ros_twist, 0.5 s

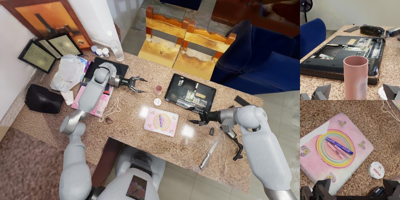R 486 -137 182, -13 67 -73, 60 64 48, 77. L 590 174 96, 23 -93 -27, -97 -24 0, 78. Camera 322 36 916, 22 9 -97, 37 -93 0

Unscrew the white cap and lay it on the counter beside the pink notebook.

finished: true
